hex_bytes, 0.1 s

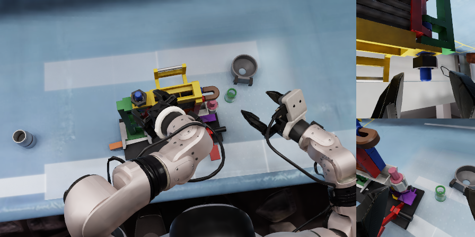R 185 764 256, -62 40 67, 77 20 60, 81. L -65 659 222, -52 62 59, -74 1 -67, 50. Camera 952, 0 96 28, 100 0 0

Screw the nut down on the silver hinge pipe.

8008008008008008000808097FC8028037F780D667
